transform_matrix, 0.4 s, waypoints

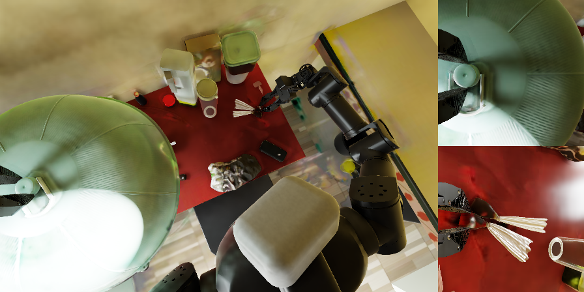R 466 -270 17, 3 61 -79, 100 -4 0, 21. L 354 420 547, 1 -3 -100, -95 -31 0, 37. Camera 207 68 958, 18 -8 -98, -40 -92 0
right matrix: 0.031 0.999 0.028 0.466 0.788 -0.041 0.614 -0.270 0.615 0.003 -0.789 0.017; gripper: 0.021
left matrix: 0.308 -0.951 0.009 0.354 -0.951 -0.308 -0.033 0.420 0.034 0.002 -0.999 0.547; gripper: 0.037

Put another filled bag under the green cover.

right matrix: 0.037 0.999 0.024 0.465 0.785 -0.044 0.617 -0.275 0.618 -0.004 -0.786 0.028; gripper: 0.000
left matrix: 0.308 -0.951 0.009 0.355 -0.951 -0.308 -0.034 0.421 0.035 0.002 -0.999 0.547; gripper: 0.000
